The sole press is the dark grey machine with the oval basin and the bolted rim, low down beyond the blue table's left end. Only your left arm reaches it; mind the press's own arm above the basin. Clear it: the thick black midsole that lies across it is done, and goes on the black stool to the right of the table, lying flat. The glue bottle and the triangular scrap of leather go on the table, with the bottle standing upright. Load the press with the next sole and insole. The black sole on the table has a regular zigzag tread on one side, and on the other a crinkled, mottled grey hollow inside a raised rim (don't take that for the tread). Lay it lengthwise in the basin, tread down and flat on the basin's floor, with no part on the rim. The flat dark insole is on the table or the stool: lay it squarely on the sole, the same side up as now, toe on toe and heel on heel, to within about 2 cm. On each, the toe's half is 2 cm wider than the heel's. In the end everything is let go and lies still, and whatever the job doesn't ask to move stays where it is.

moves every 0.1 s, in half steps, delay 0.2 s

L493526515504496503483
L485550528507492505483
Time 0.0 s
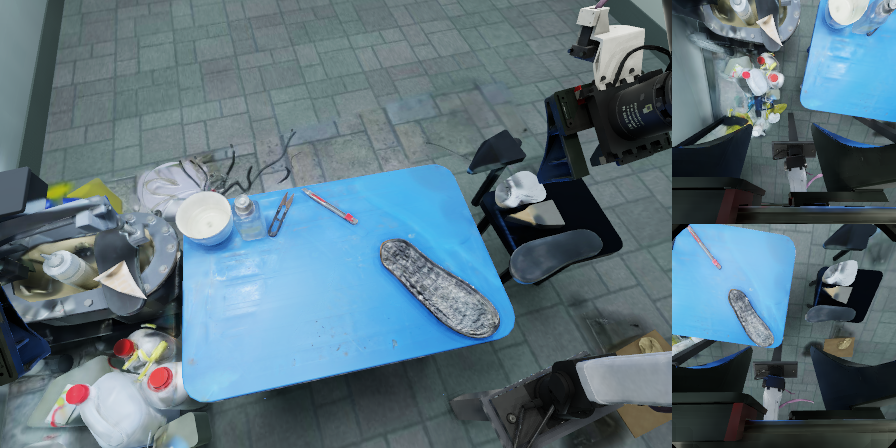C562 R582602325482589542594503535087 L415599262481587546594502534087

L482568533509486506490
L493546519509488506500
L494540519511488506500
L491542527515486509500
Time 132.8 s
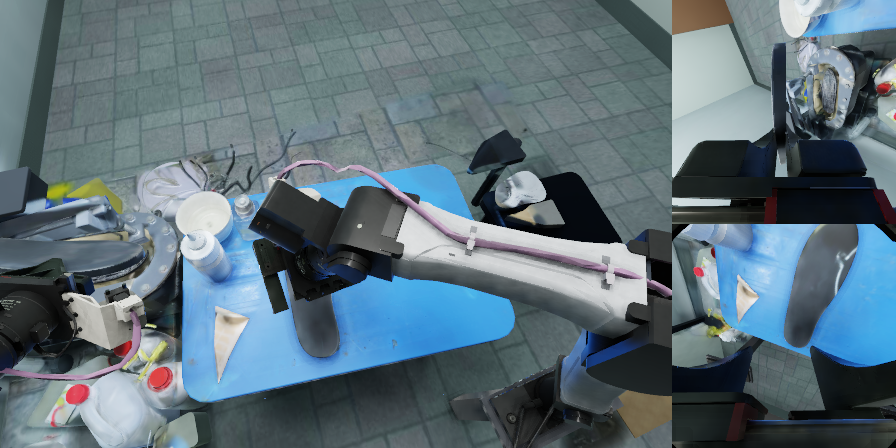C562 R488641292462590520587527541086 L410614295500561579494579439009

R514572511521520473500 L460542509
R516578515521520471500 L460544509500494500492
R517586517524522470500 L453546512504492503492
R516590515526522468500 L445560510502488500492
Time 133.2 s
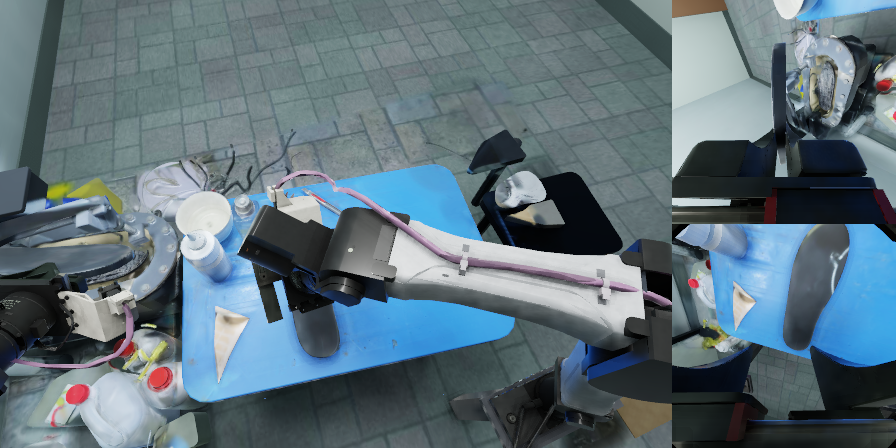C562 R488642290467590529590522537086 L402622296495561579497579439009

R516580515523520472500 L460554505496490497492
R517576517521518473500 L460556505496490497492
R516574521521518475500 L455552510502488500492
R515578519523516476500 L449566511500486500492
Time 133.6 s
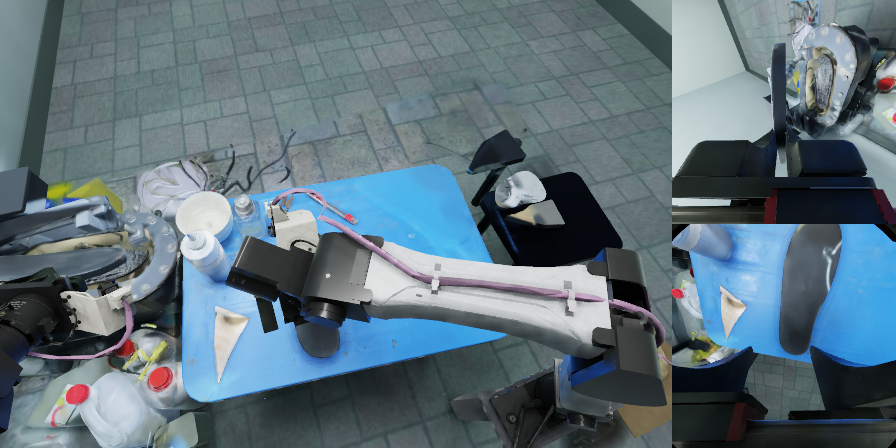C562 R488648289475590537594513532086 L395631298491560579501580440009

R515572517520512477500 L463560503496488497492
R517574517518510481500 L465562504496488499492
R517576519515508482500 L462560507500488502492
R521588518514508480500 L455572510500486500492
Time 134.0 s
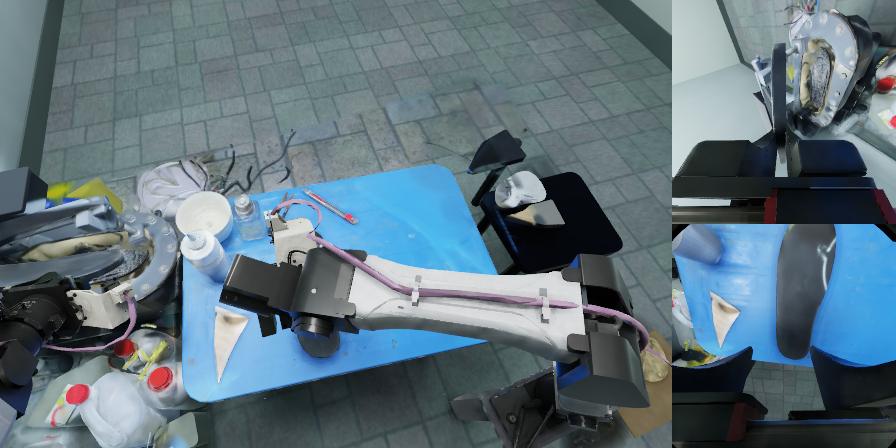C562 R487652289479588542596509528086 L388641300485560579506580440009

R526584515512508478500 L467564500496488497492
R528590513510506477500 L469566503496488497492
R526592513510506477500 L468562508500486500492
R526596513510504477500 L463576512500484500492
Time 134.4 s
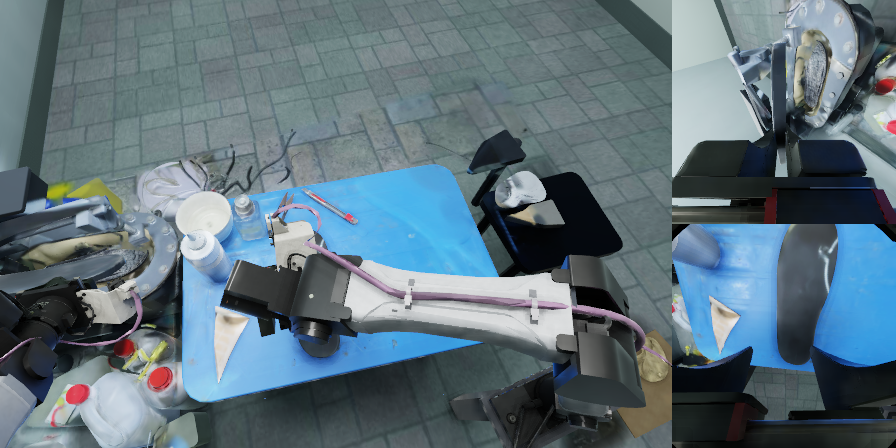C562 R487655290480588543596509527086 L384651301481560578510580441009

R528588513510504477500 L473568501496488499492
R530576512510504477500 L477570502494488499492
R528566513512504480500 L474566510498488500492
R526562513512504480500 L471578513498486500492
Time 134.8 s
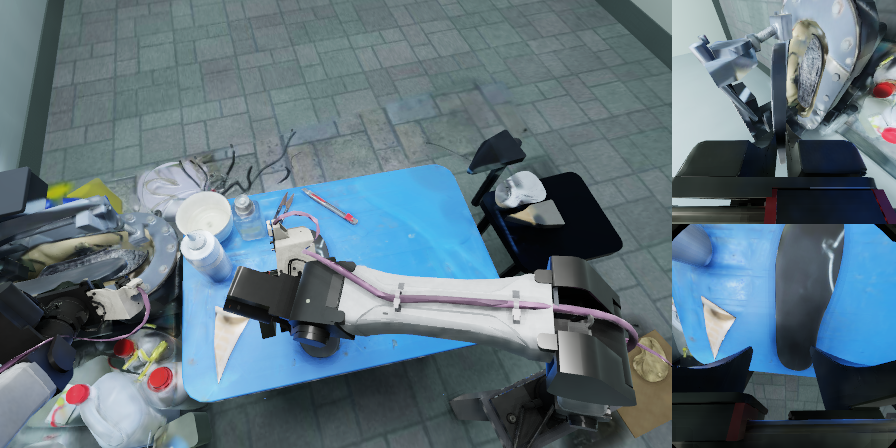C562 R486660290480588543596508526086 L379662303476560576515580442009

R528562513510504479500 L478562510498490500492
R528562511510504479500 L474552520500490502492
R528562511510504479500 L467544535503490505492
R528562511510504479500 L466544541503492505492
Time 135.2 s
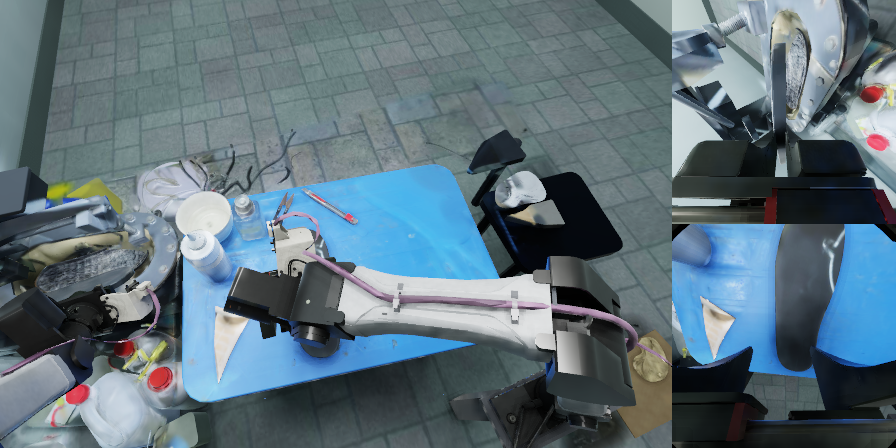C562 R486660290480588544596509526086 L376675303472563573521578441009

R528562511510504479500 L469540549501496504492
R528562511510504479500 L473526558503500505492
R525552511509504481500 L472512564505500507492
R514530511508502489500 L481500549505502507492
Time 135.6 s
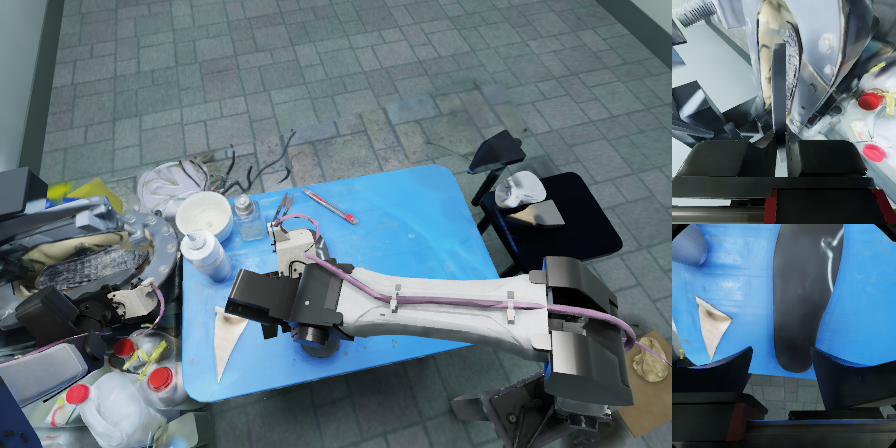C562 R487663290483588544596506526086 L372685306469564570525577441009

R504506509507502497500 L484500542505502507492
R503498507 L485502538503502507492
R503498507 L485504538503502507492
R501500504 L487504536503502505492
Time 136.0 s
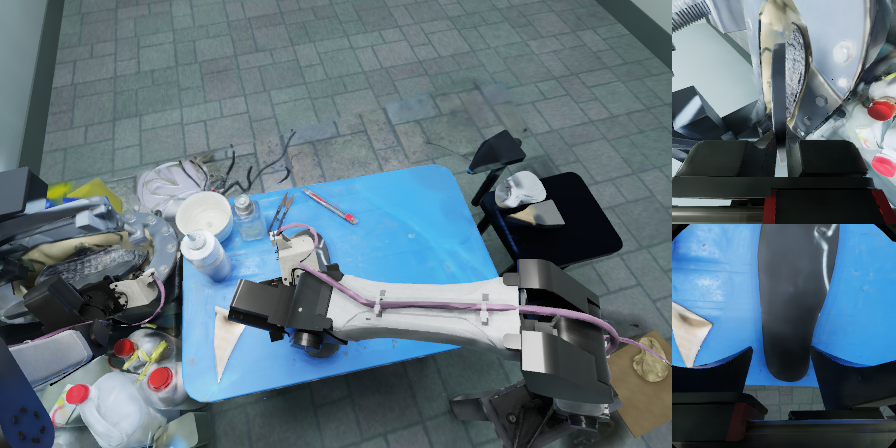C562 R490668291488588546597499525086 L369688312468563571525578442009

R501498504 L488502534503504505492
R501498504 L490500533503504505492
R501498504 L490500533501504504492
R501498504 L492502533
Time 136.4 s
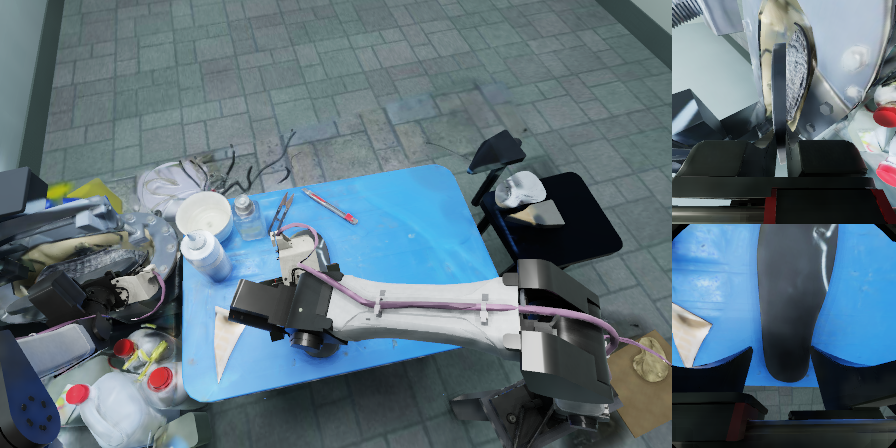C562 R490668291489588547597499525086 L368690315468562571524578443009

R501498504 L493500529503504505492
L495496526503504505492
L496494522501502504492
L496490522503502507492
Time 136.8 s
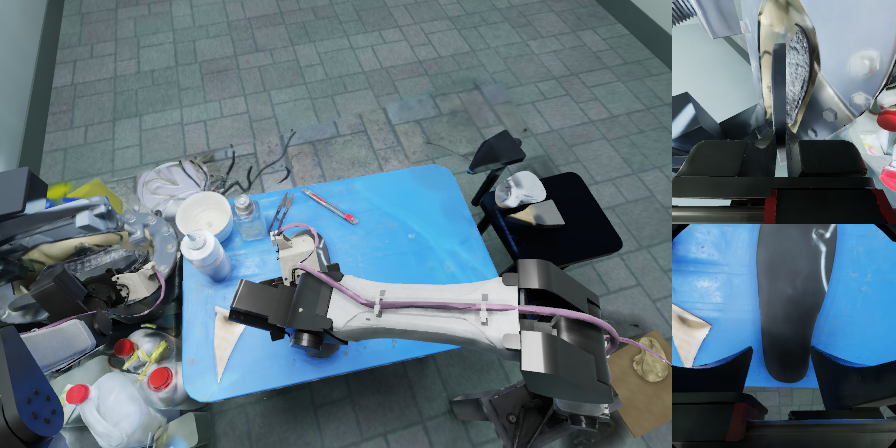C562 R490668291489587547597499525086 L367692316468563571525578442009

L496490522503504507492
L496490520503504507492
L494490519503504505492
L496492520503504505492
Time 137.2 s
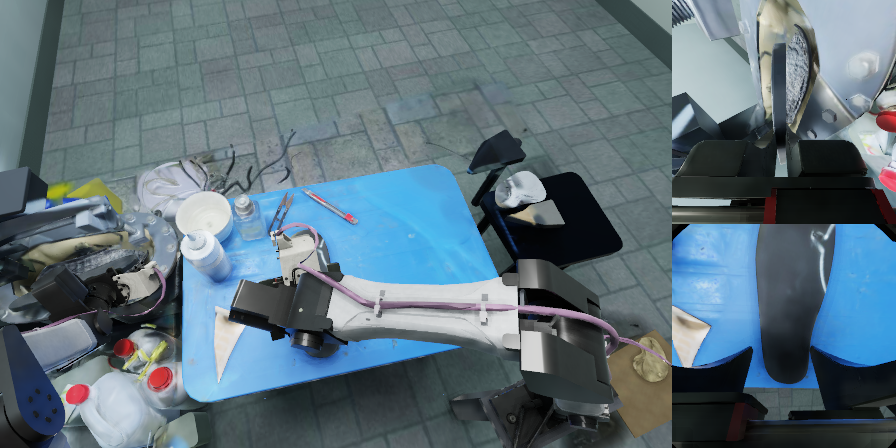C562 R490668292489587548597499525086 L367692317468563571525578442009

L494490519503504507492
L496490520503504505492
L496490520503504505492
L496492520503504505492
L494490519503504507492
L496490520503504505492
L494490519503504505492
L494490519503504507492
L496490520503504507492
L496490520503504505492
L496492520503504505492
L494490519503504507492
L494490519503504507492
L496492520503504505492
L496490520503504505492
L496490520503504507492
L496492520503504505492
L496492520503504505492
L493494525503504505492
L491496529503504505492
L490496531503504505492
L492498531501504504492
L492500531502506502492
L494498531502506502492
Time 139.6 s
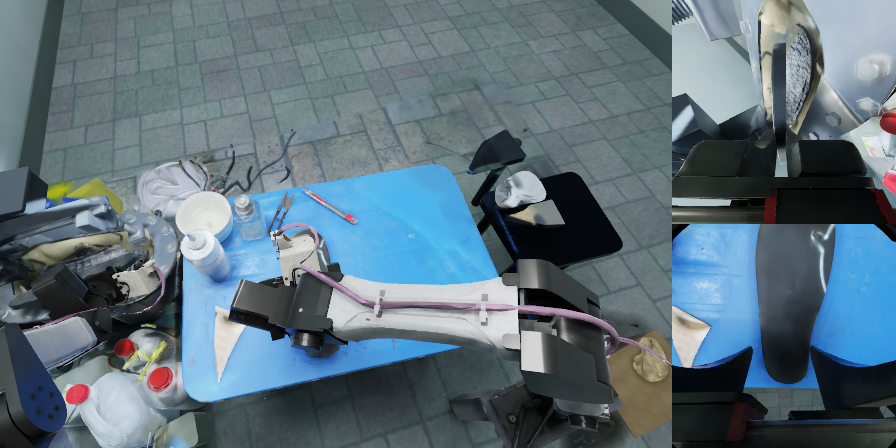C562 R490668292489587548597499525086 L366693318468563571525578442009

L494498531502506502492
L494498533502506502492
L494498533504506503492
L496498534504506503492
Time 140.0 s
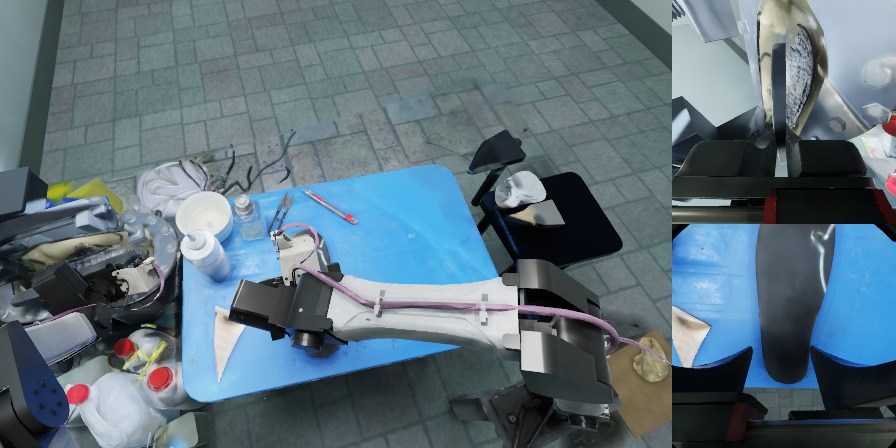C562 R490668292489587548597499525086 L365694320468564570525577442009

L496500534504508503492
L498500534502508502492
L498500534502508502492
L498500536504508503492
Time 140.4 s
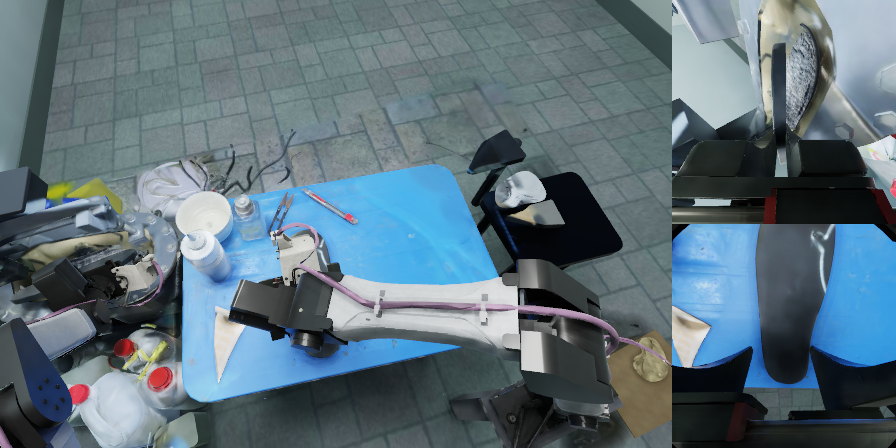C562 R490668292489587548597499525086 L363695322468564570525577442009

L499498536504508503492
L500500535504508503492
L500502535504508503492
L500502533504508503492
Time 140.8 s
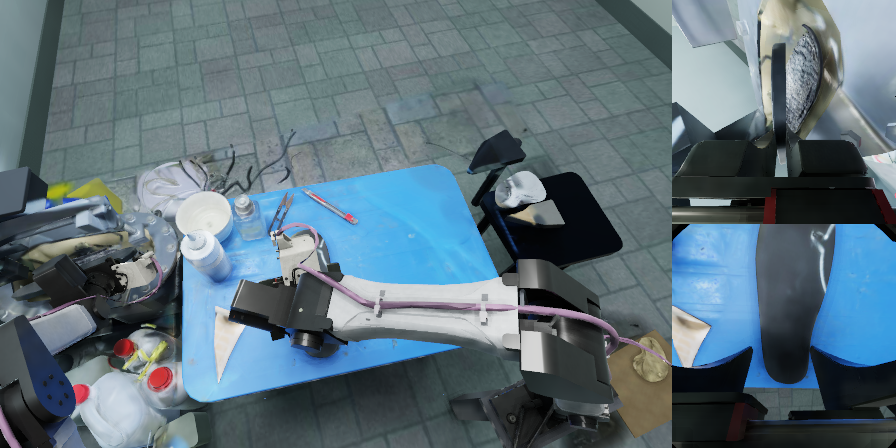C562 R490668292489587548597499525086 L362696324469564570525577441009

L500502533502508502492
L500504535502508502492
L500500535504508503492
L500500535504506503492
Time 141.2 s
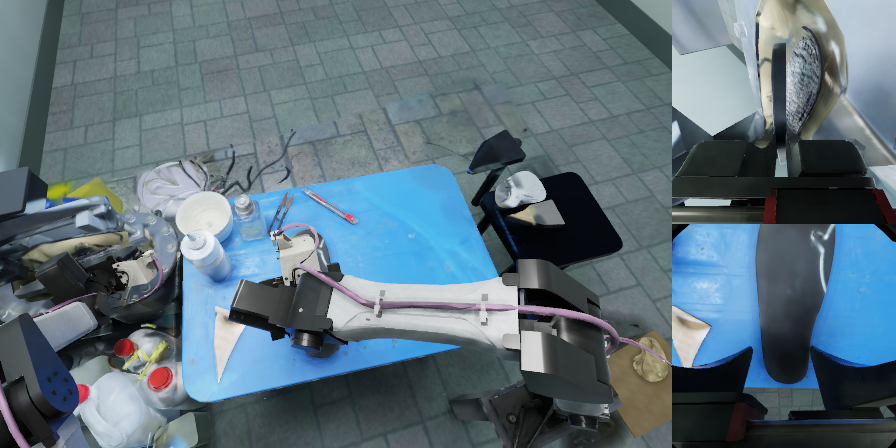C562 R490668292489587548597499525086 L362697325469564570525577441009

L500504533504506503492
L500502533504506503492
L500504533504506503492
L498504532504506503492
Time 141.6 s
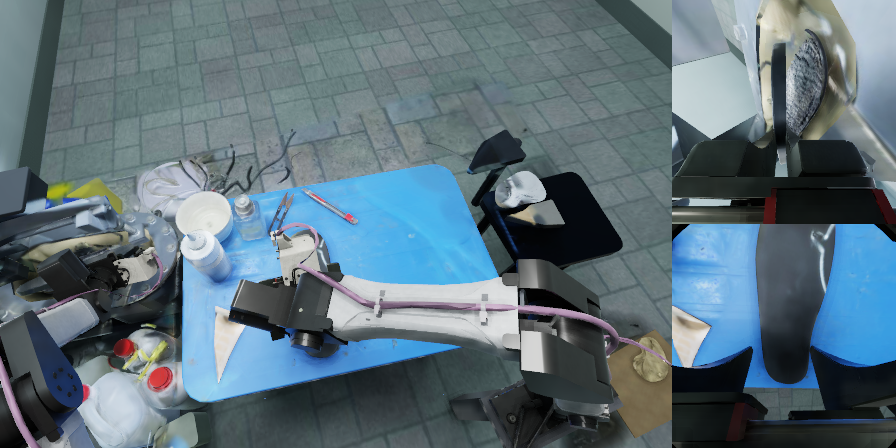C562 R490668292489587548597499525086 L361699328469564570525577441009

L499502530504506503492
L501502531504506503492
L500504533504506503492
L500502533504506503492
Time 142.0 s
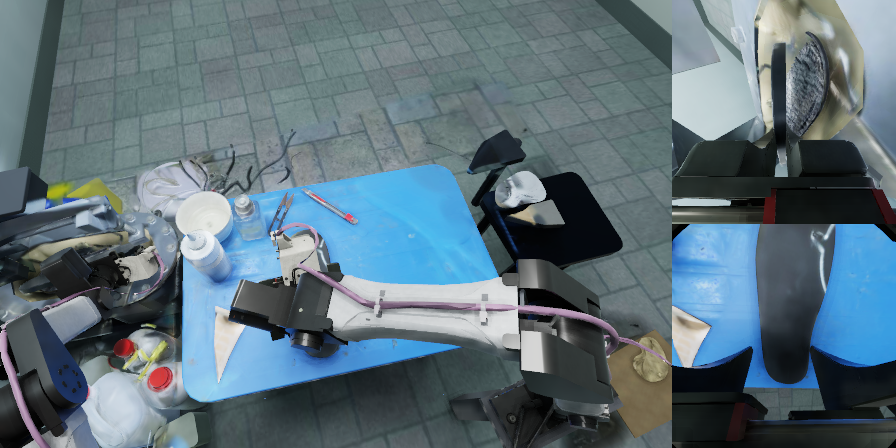C562 R490668292489587548597499525086 L360701329469564571525577441009

L501504531502506502492
L501504531502506502492
L499500528503506505492
L499502528503506505492
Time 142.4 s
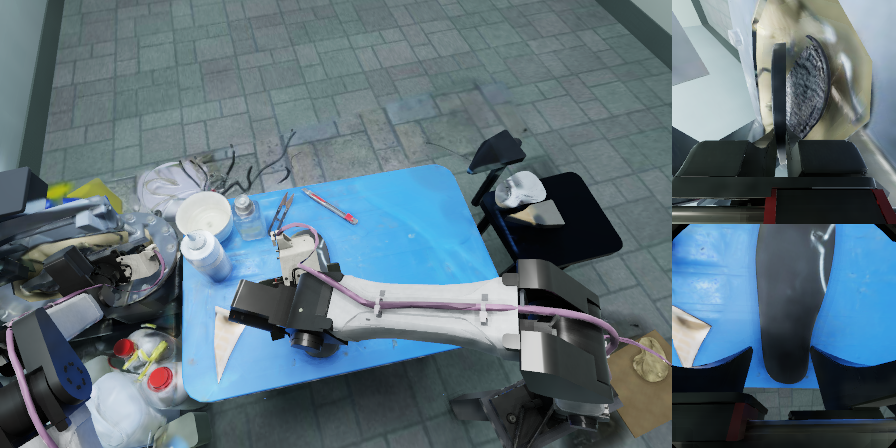C562 R490668292489587548597499525086 L360702331470564570526577441009

L499504528503506505492
L499502528503506505492
L502500525501506504492
L502496523501506504492
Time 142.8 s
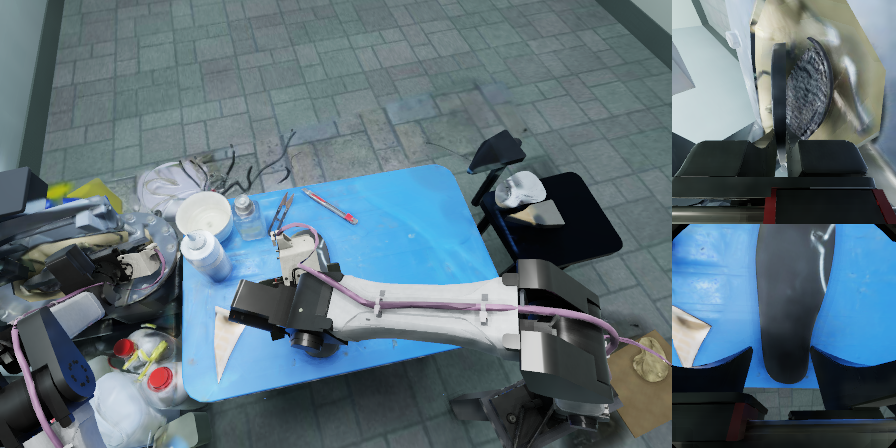C562 R490668292489587548597499525086 L359704332470564571525577441009

L502492521503506505492
L502492521503506505492
L502494521503506505492
L502494521503506505492
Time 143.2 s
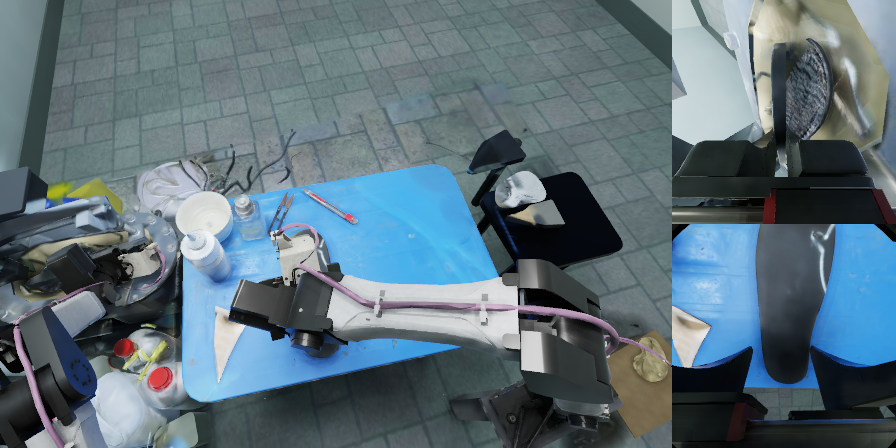C562 R490668292489587548597499525086 L359704333470564571525577441009

L502494521503506505492
L502494521503506505492
L502494521503506505492
L503494517501506504492
L502494511
L503494507
L503496507
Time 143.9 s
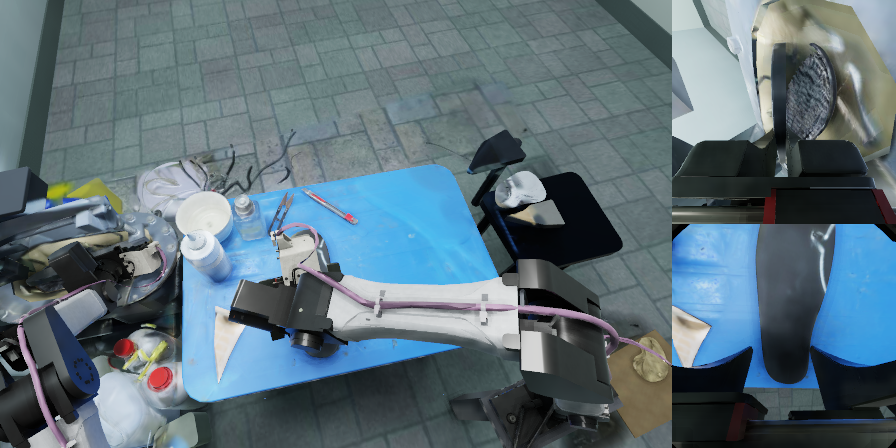C562 R490668292489587548597499525086 L359704334470563571524577442009

L501496506
L501496506
L501496506
L501496504
L501496504
L503496505
L501498504
L501498504
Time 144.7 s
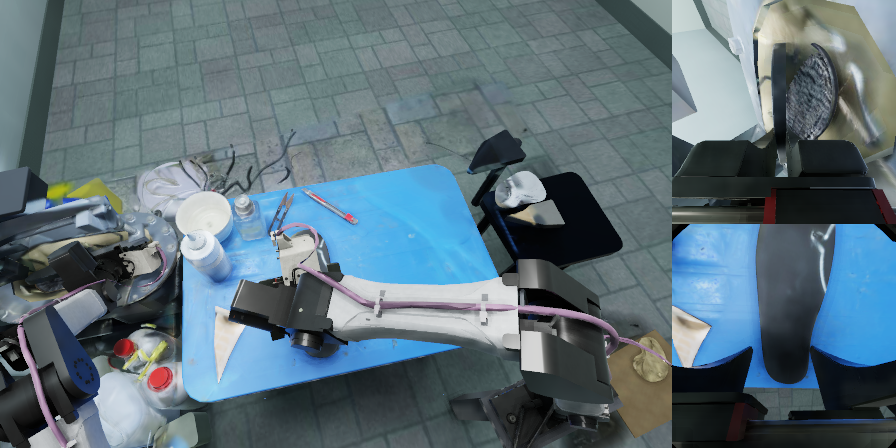C562 R490668292489587548597499525086 L359704335470563572523578441009

L501498504
L501498504
L502498502
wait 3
L501502506
L498502510
L499502508
L501502504
R506508499499500496500 L502502502500500500514
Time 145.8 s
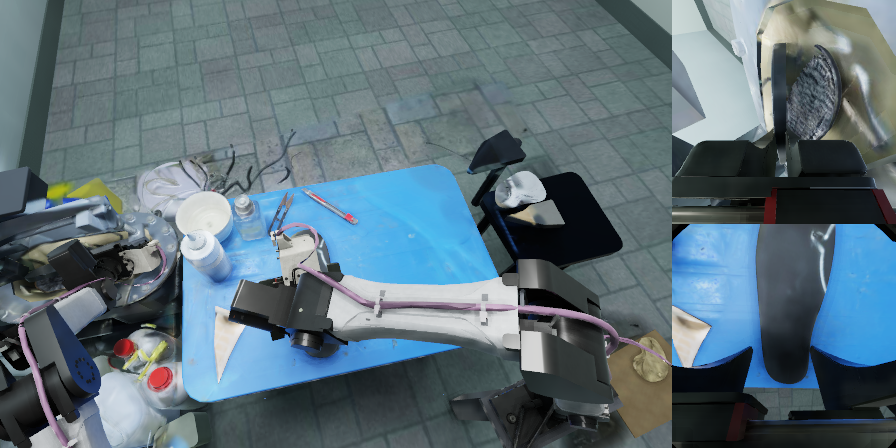C562 R490668292489587548597499525086 L359703336470563572523578441009

R511518498497500491500 L502502502500500500512
R513528496498500489500 L502502502500500500509
R515538497496500487500 L502506500
R517548497497500485500 L506498489
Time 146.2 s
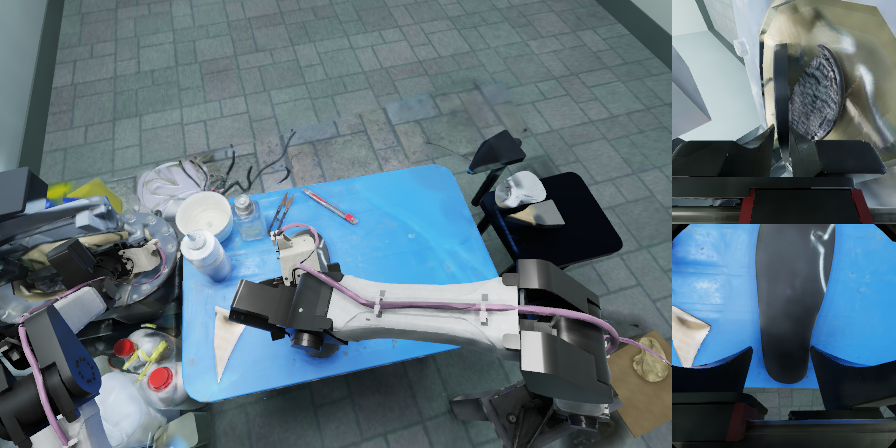C562 R490668291489587548597498525086 L359703337470562572522578442020

R517558495495500483500 L510488479502498500500
R521566496496500479500 L514482468
R521568494496500479500 L515472462502500498500
R519556495497500483500 L510442465
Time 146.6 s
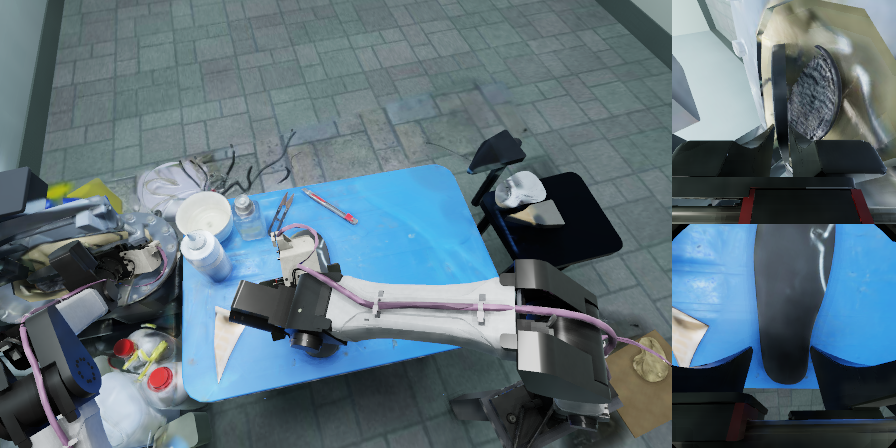C562 R491670291490587548597497525086 L360705335470562572522578441020

R513542496496500487500 L509434461506500503500
R513536496498500487500 L510424455506498503500
R513536496498500487500 L511420453506498503500
R513536496498500489500 L508418455506498503500
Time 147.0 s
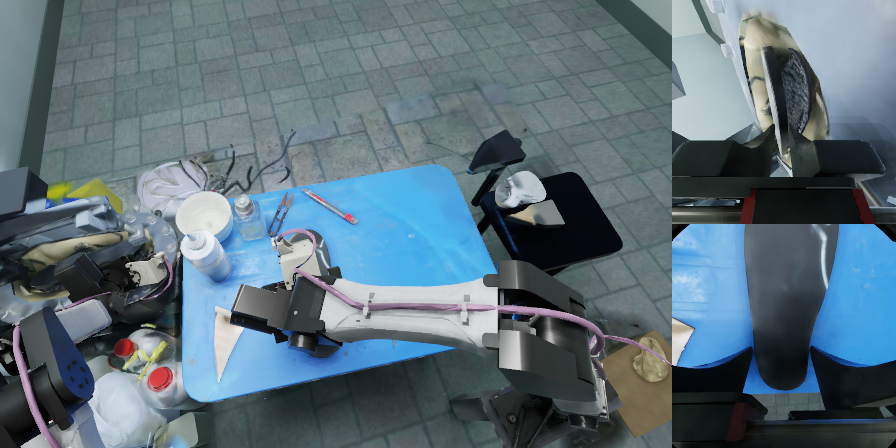C562 R492673291493588547597494525086 L364704329471564572522577440020

R513536498498500489500 L500432465506498503500
R513536498498500489460 L498446465
R513536498498500487460 L499458461
R511536496496500489460 L499462459
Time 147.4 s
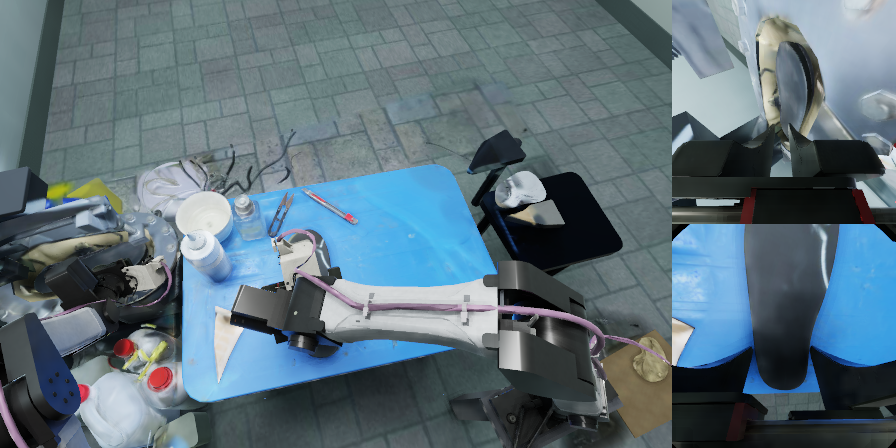C562 R492673291494588547597493525076 L367696324471562573521579442020

R511536498498500489460 L496460467
R511536498498500489460 L495456471504498501500
R511536498498500489460 L497458473
R511536498498500489490 L497458473
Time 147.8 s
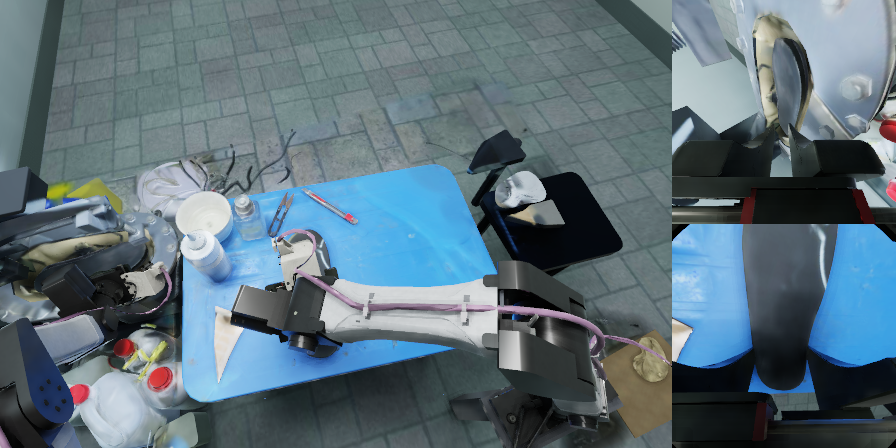C562 R492673291494588547597493525074 L369695320471563572521578441020

R511536498498500489490 L497460473502496500500
R511536498498500489490 L494462475
R509534497498500489490 L492464478
R509534497496500491490 L491470480
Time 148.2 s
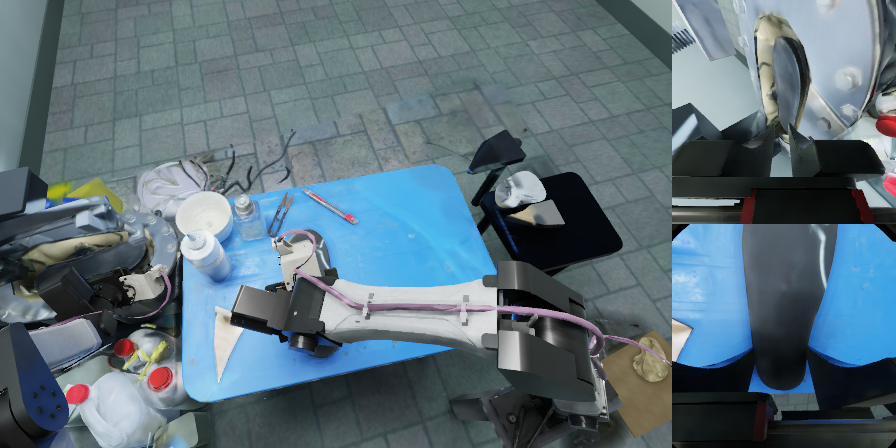C562 R492673291494588547597493525074 L370694318472563573521578441020

R509532497496500491490 L491476480
R511532498496500491490 L493476481
R509532497496500491490 L493476481
R511532498496500491490 L493476481
R509532497496500491490 L493476481
R511532498496500491490 L491476480
R511532498497500491490 L490478486
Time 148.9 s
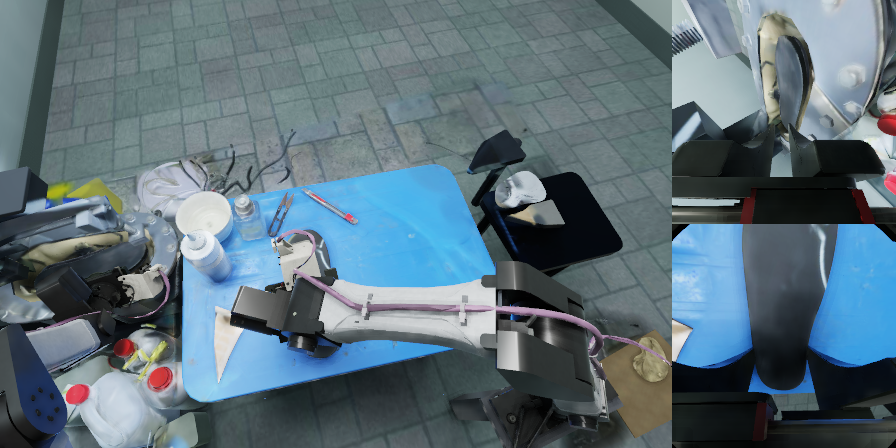C562 R492673291494588547597493525074 L370692318471563573521578441020

R509532497497500491490 L494486491
R511532498496500491490 L499496492
R511532498496500491490 L501498492
R511532498497500491490 L501496494
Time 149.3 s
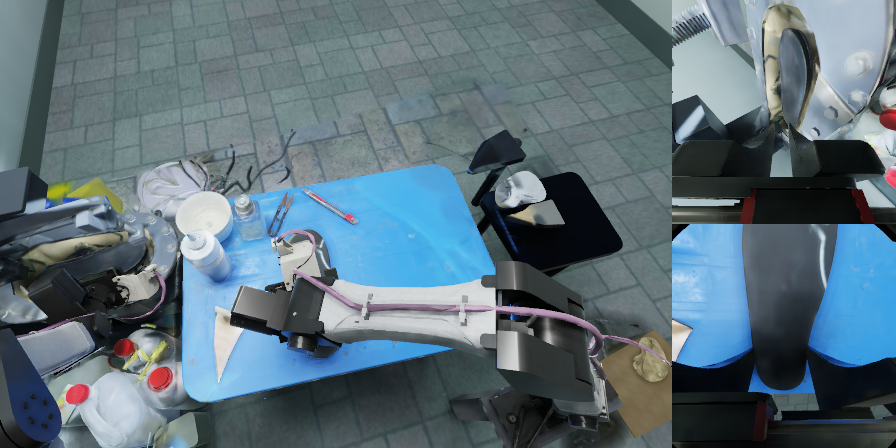C562 R492673291494588547597493525074 L368690316470562573521579442020

R509532497497500491490 L499496494
R511532498496500491490 L499496494
R511532498496500491490 L501496494
R511532498496500491490 L501496494
R509532497496500491490 L499496494
R509532497496500491490 L499496494
R509532497497500491490 L501496494
R511532498497500491490 L501496494
R511532498496500491490 L499496494
R511532498496500491490 L499496494
R511532498496500491490 L501496494
R511532498496500491490 L501496494
R509502497496500491490 L506480479
R511472498497500491490 L512466466
R504448499497500493490 L513454460
R496426501 L508446457
R481404507501500506490 L509452453
R476398510504500511490 L509460451
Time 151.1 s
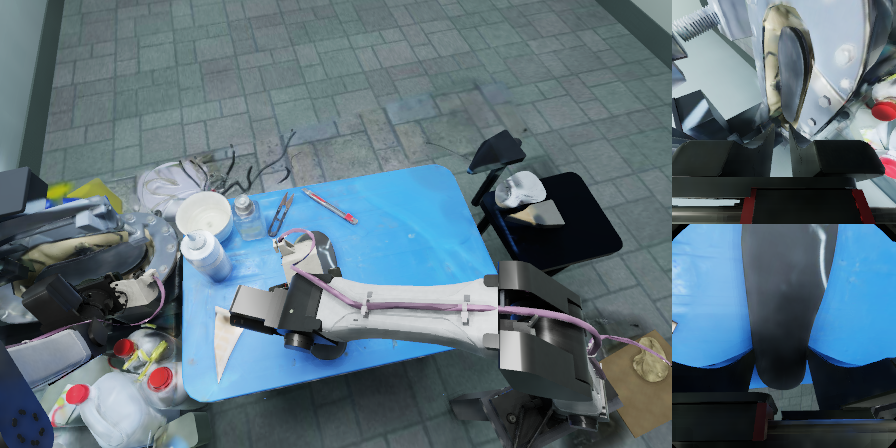C562 R496671290502589545596486525074 L371685312470562572522578442020

R506402521506500513490 L505456440500502498540
R539408531506500513490 L501450427500502498540
R567418536504498511490 L497450428502502498540
R581430547504498509490 L497452440502502500528
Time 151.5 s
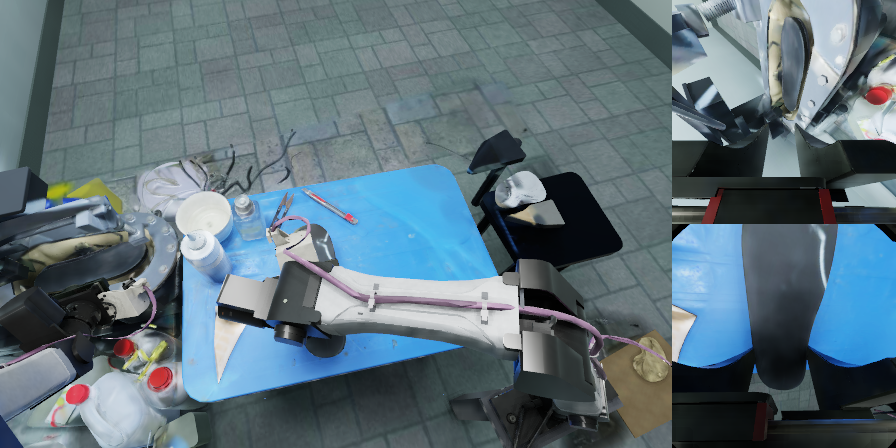C562 R497660289501590544596486526074 L371677301470563572523578442059

R583446548507498507490 L503464448500504500520
R559462533505496505490 L507480463500504498506
R559468531505496505490 L505480462
R563468534505496507490 L504478456
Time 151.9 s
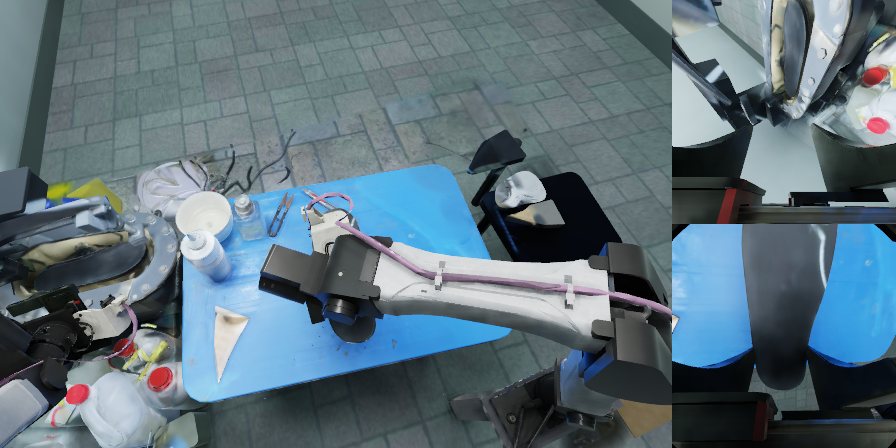C562 R509655295501590544596487524074 L370669293469561573522579443086

R580466539503496505490 L502472445
R559464535505496507490 L501474462
R557466535507494507490 L504488480
R565472534505494507490 L509504494
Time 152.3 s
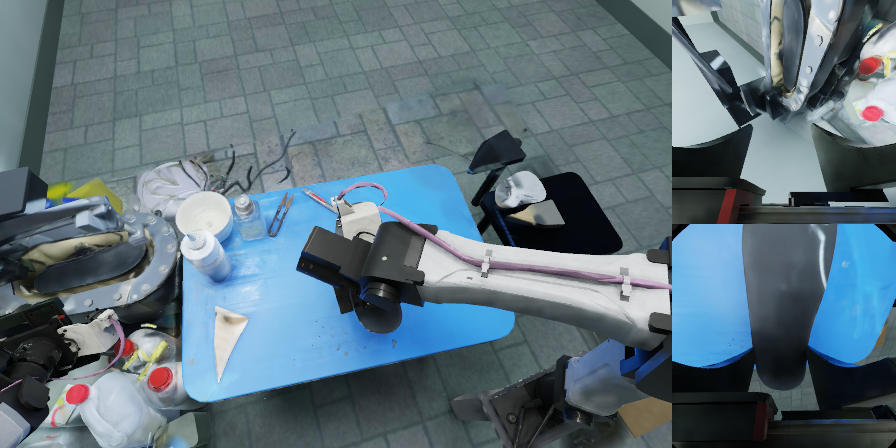C562 R521653300500590544596488524074 L369663285469561573523579443086

R581474537503496505490 L511514494
R561472531505496505490 L509512494
R557474531505494505490 L507512493
R563480532505492505490 L507512493
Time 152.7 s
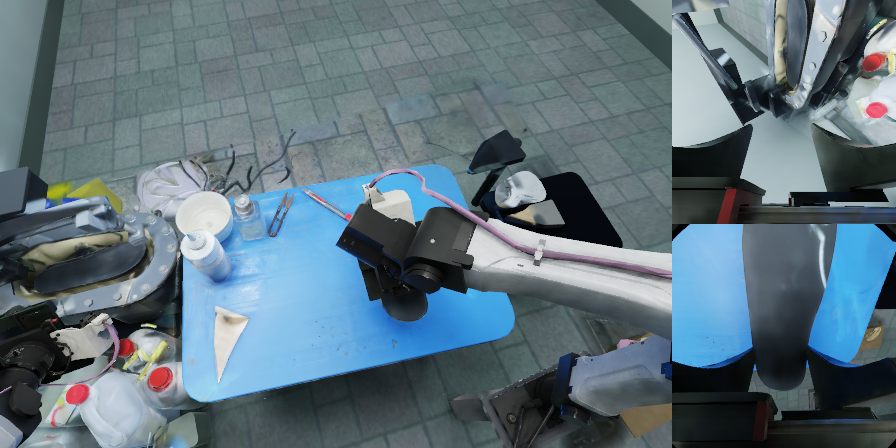C562 R531653303500590544596489524074 L369662285469560574521580444086

R579480535506494503490 L507512493
R560478529506494503490 L507512493
R558478529506492503490 L507510493
R563484532505492505490 L505510493
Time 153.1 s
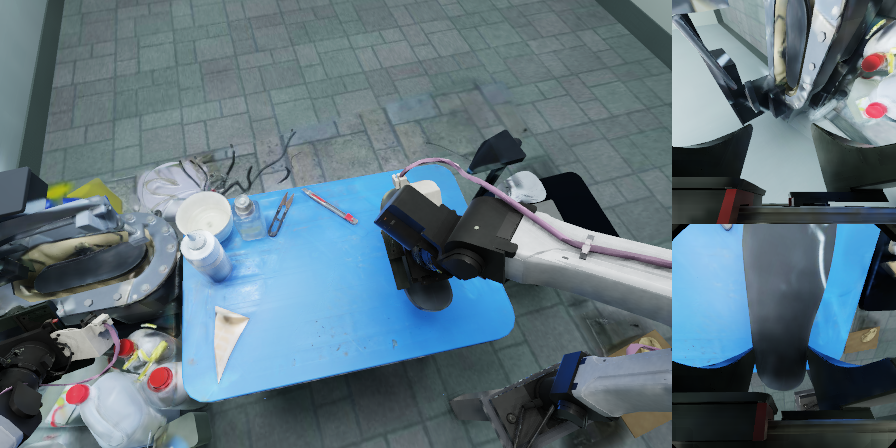C562 R544652308499590544597489524074 L369662285470560574521580443086

R579486535506494503490 L505508495
R558482527506492503490 L503506496
R556484526506490503490 L503506494
R562486527505490505490 L503506494
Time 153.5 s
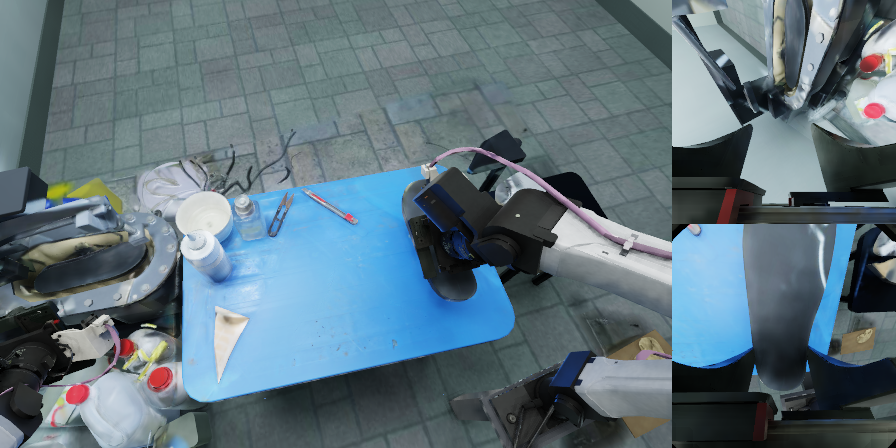C562 R553653312499590544597490523074 L370663284470561574522579443086

R577488532506492503490 L503506496
R557486524506490503490 L503506496
R554486526506488503490 L503506496
R560490527506488503490 L503506496
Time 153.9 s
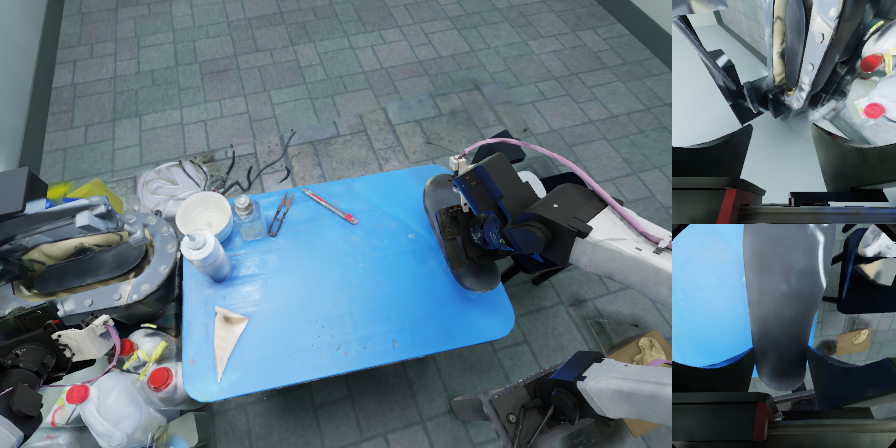C562 R566653316499590544597490523074 L370663284470561574522579443086

R575490534506490503490 L503506494
R555488524506490503490 L503506496
R552488526508488503490 L503504496
R556490528507488505490 L502504498
